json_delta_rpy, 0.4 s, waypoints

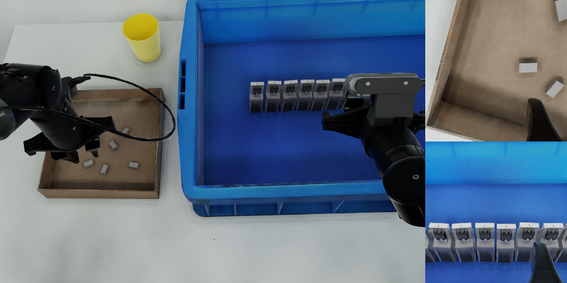R 329 -190 175, 88 0 -47, 0 -100 0, 30. L 280 279 73, 3 3 -100, 33 -94 -2, 29. Camera -19 -1 715, 45 7 -89, 3 -100 -6

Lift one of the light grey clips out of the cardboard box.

{"right": {"position": {"x": 0.5, "y": -0.1, "z": 0.2}, "rotation": {"roll": 0.0, "pitch": 0.0, "yaw": -0.5}, "grip": 0.29}, "left": {"position": {"x": 2.9, "y": 10.5, "z": -17.1}, "rotation": {"roll": -1.0, "pitch": 3.2, "yaw": 3.1}, "grip": 0.27}}
